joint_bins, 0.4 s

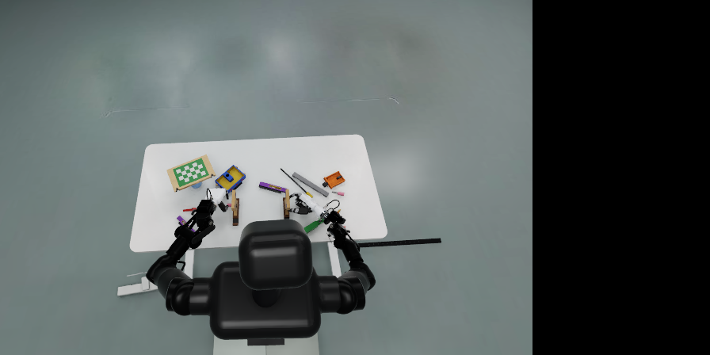R joints 18 -16 61 57 -96 11 29, 425 -110 59, -2 100 0, 100 2 1, 43, tips -45 117 186, -46 179 203, -49 123 148, -68 130 138, -88 137 128. L joints -24 19 -55 -89 113 -27 34, 444 175 50, 3 -52 -86, 100 4 1, 31, tips 36 111 189, 39 178 200, 43 125 148, 65 130 140, 85 134 133. Camera -90 -7 1309, 47 0 -88, -1 -100 0

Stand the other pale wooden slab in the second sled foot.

127 127 128 130 128 129 125 198 128 123 130 131 137 127 128 128 128 128 128 128 128 128 128 128 128 128 128 128 128 128 97 128 128 128 128 128 128 128 128 128 128 128 128 128 128 128
